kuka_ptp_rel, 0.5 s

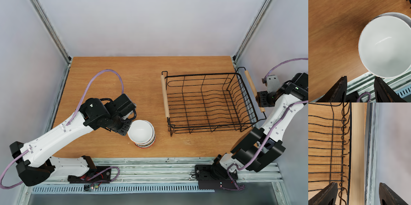R joints -44 82 83 -62 -18 -45, 282 -507 233, 53 -10 -84, 5 -99 15, 47. L joints -55 71 78 -80 -8 -25, 156 123 228, 27 -15 -95, -49 -87 0, 32. Camera -151 2 941, 51 -1 -86, -1 -100 1

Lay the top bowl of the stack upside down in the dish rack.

R: PTP_REL {A1 0.06, A2 0.04, A3 0.16, A4 0.08, A5 -0.12, A6 -0.01}
R: GRIP(48.2)
L: PTP_REL {A1 7.56, A2 6.01, A3 -1.87, A4 6.69, A5 7.12, A6 5.73}
L: GRIP(31.6)
